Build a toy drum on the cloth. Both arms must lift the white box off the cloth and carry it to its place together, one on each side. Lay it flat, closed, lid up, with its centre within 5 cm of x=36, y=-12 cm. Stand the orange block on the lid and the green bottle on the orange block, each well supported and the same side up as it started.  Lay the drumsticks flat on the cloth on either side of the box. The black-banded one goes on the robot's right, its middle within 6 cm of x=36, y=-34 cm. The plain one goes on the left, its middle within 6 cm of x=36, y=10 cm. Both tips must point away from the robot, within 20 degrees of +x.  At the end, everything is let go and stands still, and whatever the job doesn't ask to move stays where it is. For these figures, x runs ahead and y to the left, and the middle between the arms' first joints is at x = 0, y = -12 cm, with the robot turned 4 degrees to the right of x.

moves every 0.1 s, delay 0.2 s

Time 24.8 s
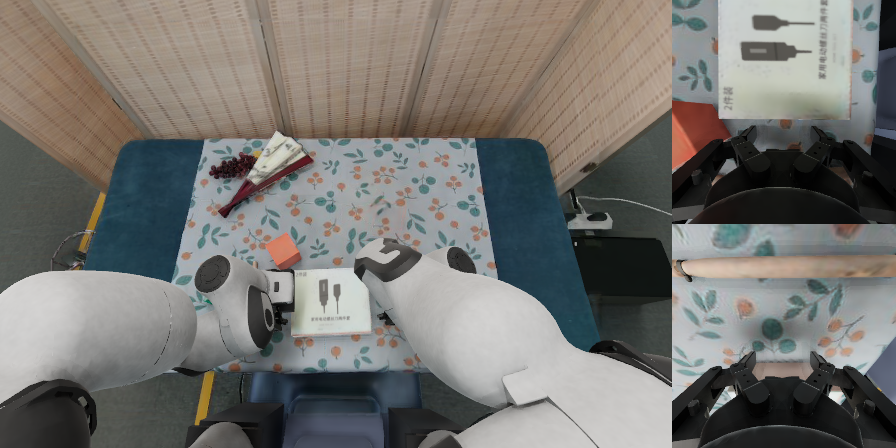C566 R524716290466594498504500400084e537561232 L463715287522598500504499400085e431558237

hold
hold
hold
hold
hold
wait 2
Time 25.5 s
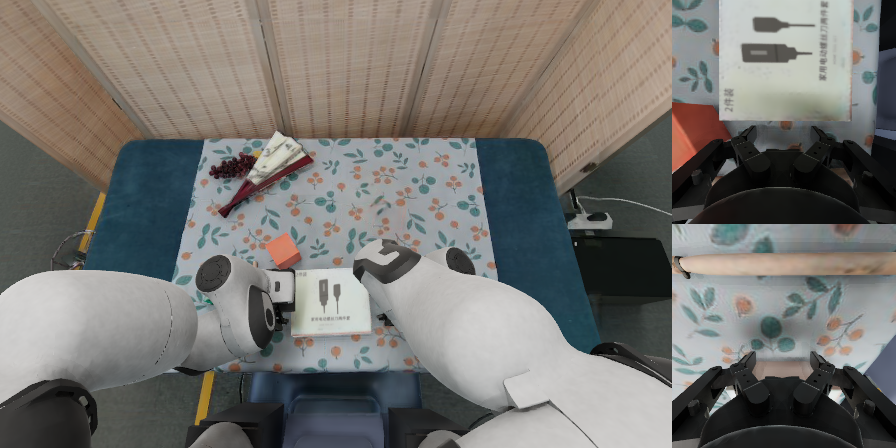C566 R524716289466594498504500400084e540559229 L463715287522598501504500400085e433557233

R500489500 L500490500
R500479500 L500479500
R495459502499502500500 L489460500501503500500
R492449503498504499500 L479449499501505501500
R470457514496513495500 L454461500500510503491
R457474520493520492500 L438479502500515505491
R462494517494514492500 L454499502499509502494
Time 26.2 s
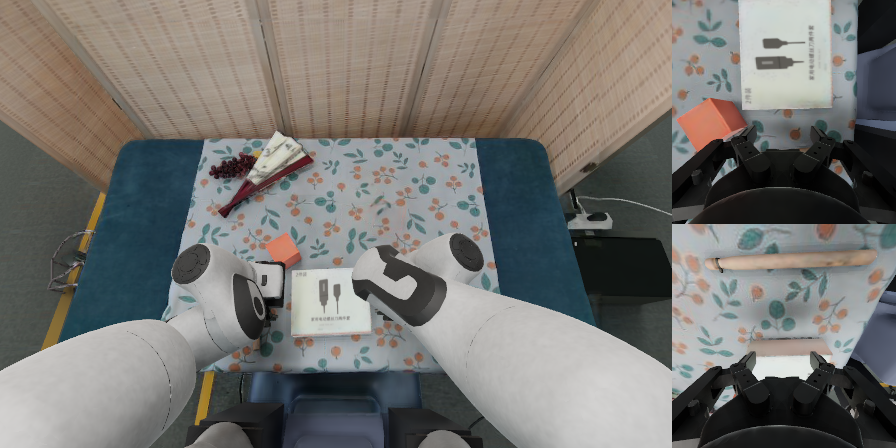C566 R519697292467594500495498400084e547554220 L455697288519598501496502400082e442552215

R458497522495517492500 L455500504499509502492
R476497516497513496500 L480498503500508502492
R464499519496515494500 L453496503500509503495
R476502512496512495500 L471499500500508501500
R461499521497515493500 L461503502500508502494
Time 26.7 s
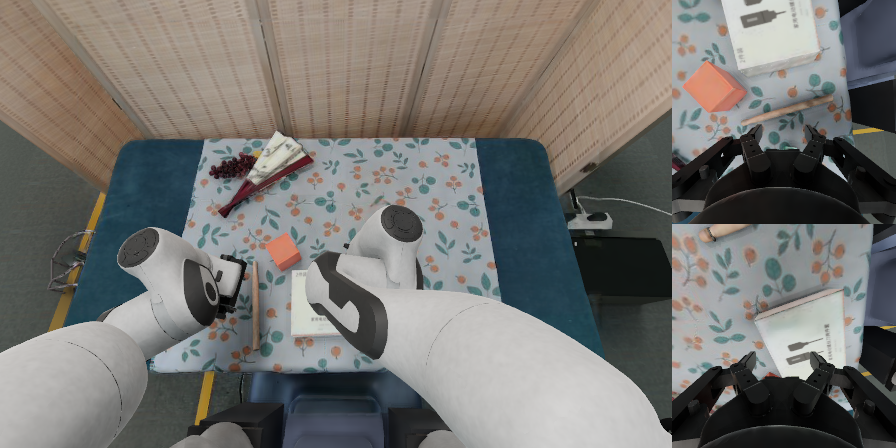C566 R501694301477597500466492407084e542555221 L433696290515599498477501403067e441551212

R475500514497513496500 L481504501500506501494
R462499521497516493500 L463505503500507502500
R452499526496524492500 L475513502500507502500
R435497535497527489500 L483522502499503501500
R440504531498524490500 L500518500
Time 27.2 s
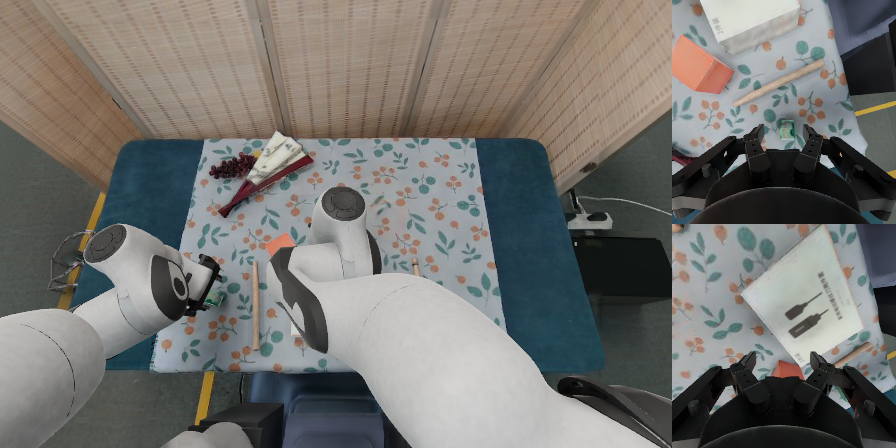C566 R481693311488599500437492423084e529562226 L416698291511599496466500406061e435552216

R455509529499522490500e460534518 L501504501
R477516517499513494500e477525516 L498495500
R490522507499504498500 L500498498
R501515501
R500505501
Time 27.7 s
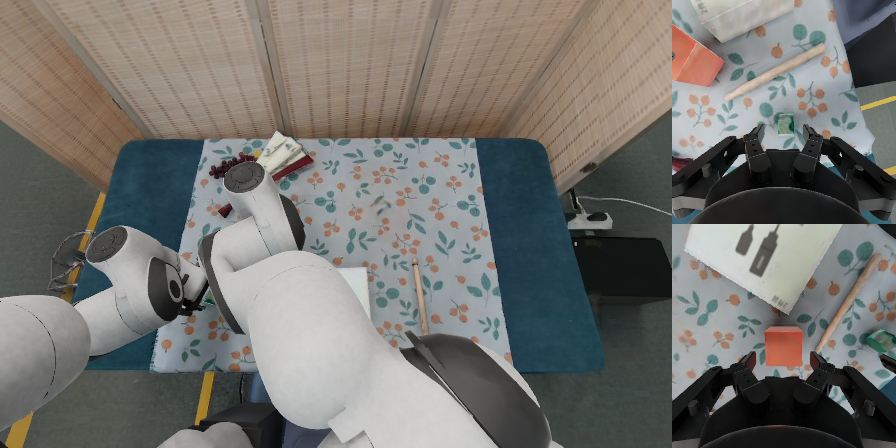C566 R461699321500600500416500446084e512574233 L416702291511599495465500406061e429553221

R497498499
hold
hold
hold
hold
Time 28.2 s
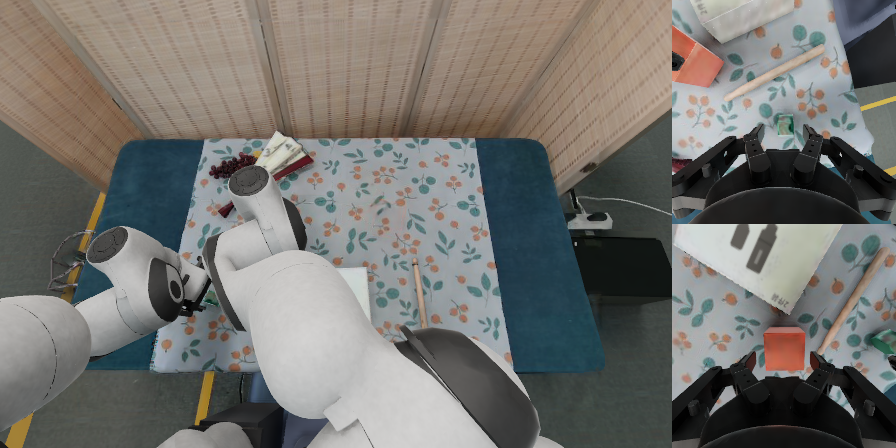C566 R461700321500600500416499446084e511576234 L416703291512599495465500406061e427553222

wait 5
R500509500 L499510501500496500500
R500517500 L499519501500492500500
R499522501 L499526501500491500500
R498520501 L498524501500491500500
R498513501 L499517501500493501500
R499510501 L500513502500495501500
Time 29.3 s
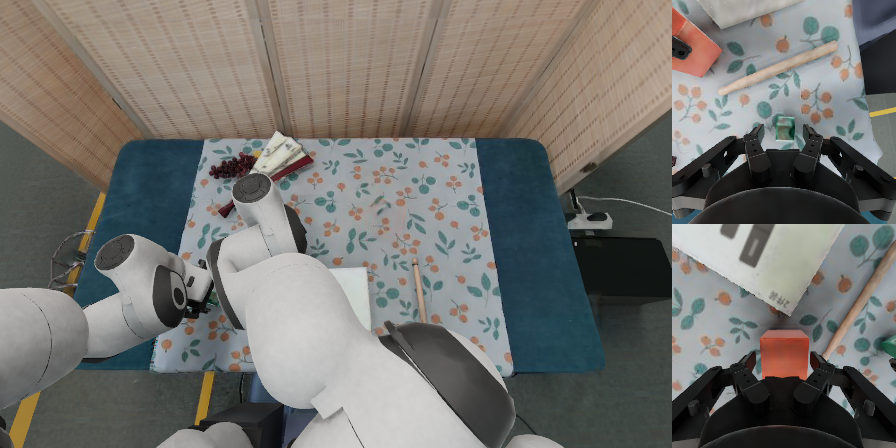C566 R461708321500600500416500445084e508578235 L416711291512599497477500403061e421555227

R499507500500499500460 L500508502500497500460
R499506500500499500460 L499507501500498500460
R499503500500500500460 L499504501500499500460
R499501501500500501460 L501502501500499500460
R500500500500500501460 L501501501500500500461
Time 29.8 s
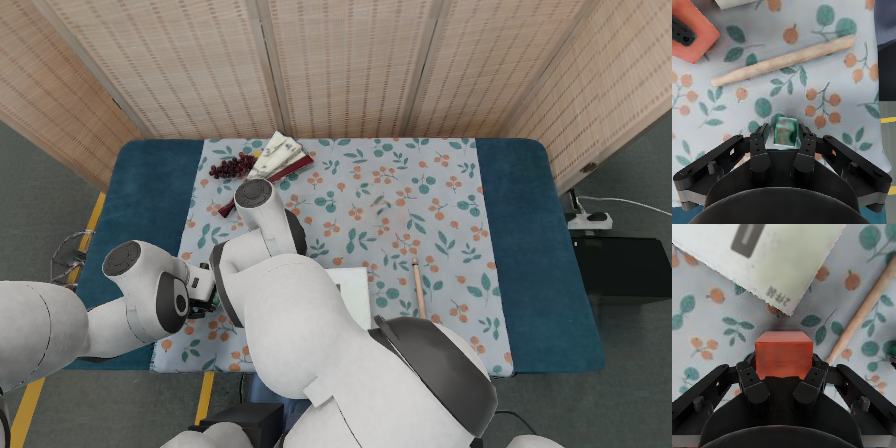C566 R460711321500600499417500445064e507581237 L416715291512599498483500401039e417557231

R500502500500500500460 L501501500500500500468
R500493499501500500460 L500492500500500500469
R500484500501500500460 L500483500500500500469
R500467499 L500467499
R502456499 L501458499
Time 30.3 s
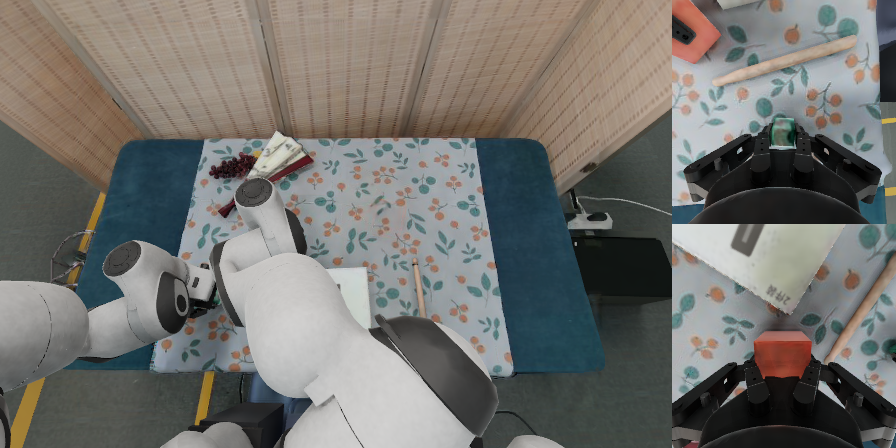C566 R460709322500600500417500445057e508579236 L416712291512599498483501401031e420556228

R502460498 L502462499
R502470498 L501471499
R502489499 L500488499
R501497499 L500496500
hold
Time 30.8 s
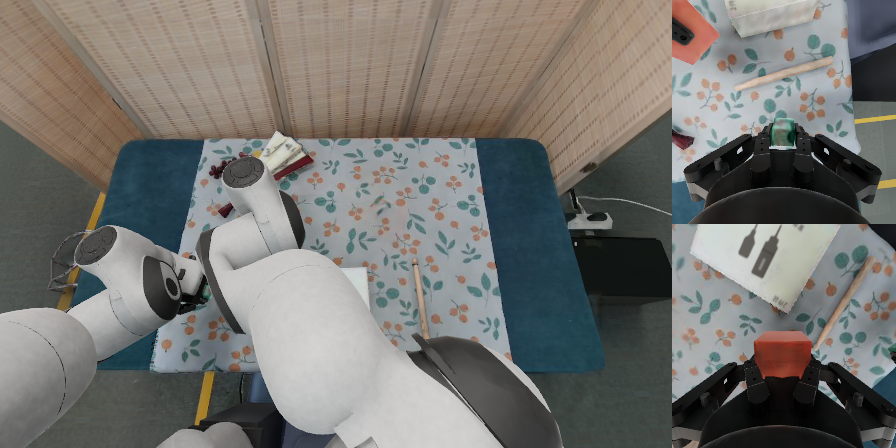C566 R460692321500600500417500445057e513572232 L416696291511599498483500401031e435551216

hold
hold
hold
R506497495500495500490
R512496489500490500490
R522493477500482500490
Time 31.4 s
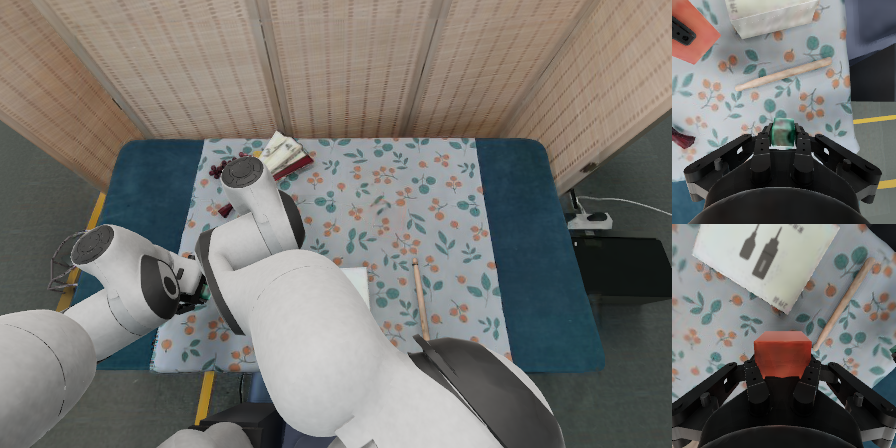C566 R461692321500600500418500442057e515570230 L416696291512599498483500401031e436551215

R529492469500475500490
R536490461500470501490 L505494504500505500490
R540489459500467501490 L510488508500509500490
R541488458500466501490 L520475515500517501490
R539489459500467501490 L526467518500524502490
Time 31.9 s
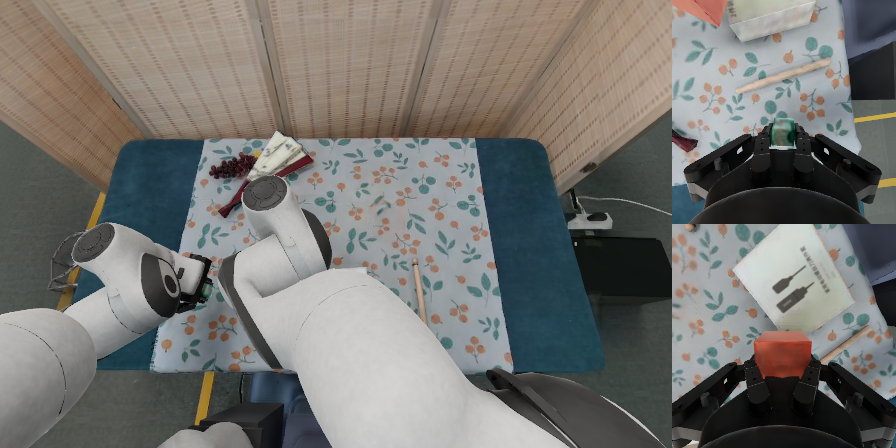C566 R476688305500600500454500411057e528561223 L418694293512599498476501403031e437551214

R533497466500472501490 L534459523500529501490
R529506471500477500490 L535456525499532501490
R518516483501485500490 L531459524499530500490
R509520491501492500490 L528463521499526500490
R503518498500496500490 L519475514499519500490
